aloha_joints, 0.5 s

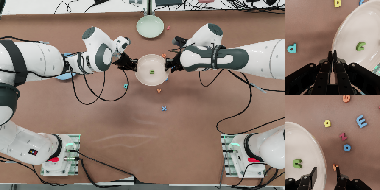R joints 30 7 12 -131 34 150 13, 409 -105 168, 0 41 -91, -2 -91 -41, 40. L joints -20 9 -22 -131 -41 152 -6, 413 90 170, -1 -47 -88, -1 -88 47, 5. Camera -42 22 1037, 33 3 -94, 0 -100 -3
[-0.341, 0.162, -0.384, -2.281, -0.720, 2.646, -0.113, 0.06, 0.525, 0.128, 0.202, -2.291, 0.601, 2.612, 0.235, 0.45]

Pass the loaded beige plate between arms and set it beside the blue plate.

[-0.286, 0.098, -0.383, -2.356, -0.781, 2.619, -0.010, 0.00, 0.488, -0.054, 0.164, -2.322, 0.557, 2.450, 0.251, 1.00]
